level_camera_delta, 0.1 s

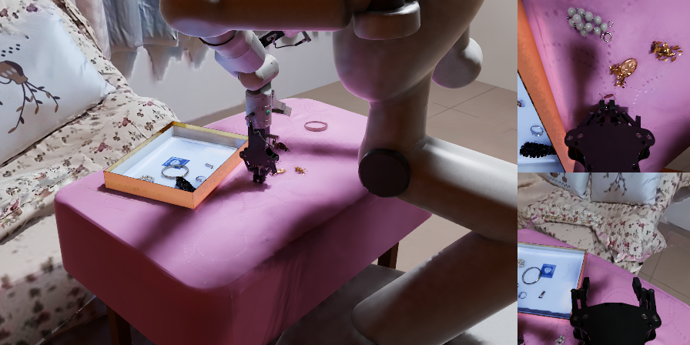R -41 484 1537, -78 57 25, 29 -2 96, 69. L 0 693 1263, 0 100 0, 89 0 -45, 7. Camera 704, 0 47 88, 100 0 0

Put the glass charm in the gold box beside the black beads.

L500490498500500500493
